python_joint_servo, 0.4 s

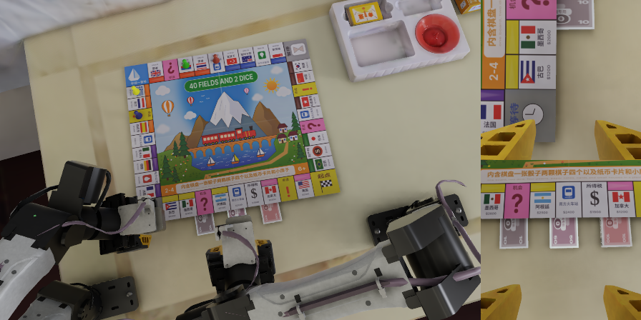R joints 97 118 94 -75 31 105, 35 20 101, 52 -5 -85, -9 -100 1, 59. L joints -30 66 31 -47 26 62, 125 197 59, -9 -45 -89, -100 7 6, 43. Camera 41 -1 813, 22 -3 -98, -24 -97 -3
right.servo_j([1.699, 2.061, 1.642, -1.301, 0.539, 1.834])
right.gripper.move(0.059)
left.servo_j([-0.520, 1.155, 0.549, -0.814, 0.456, 1.081])
left.gripper.move(0.043)

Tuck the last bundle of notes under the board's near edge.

right.gripper.move(0.060)
left.servo_j([-0.477, 1.117, 0.636, -0.905, 0.473, 1.138])
left.gripper.move(0.044)
